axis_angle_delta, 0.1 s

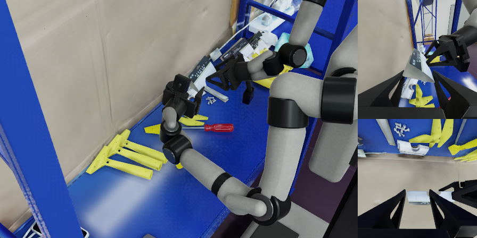R 406 -7 163, 87 15 -47, -16 99 1, 53. L 422 79 168, 17 -99 1, -98 -17 -12, 63. Camera -144 867 1081, 42 -53 -74, -79 -62 0

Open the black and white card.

right position: -0.1 -0.1 -0.3; rotation: -0.74 0.63 -0.22 0.6; gripper: 2.7
left position: 0.0 0.0 0.0; rotation: 0.60 -0.58 0.55 0.1; gripper: 5.8
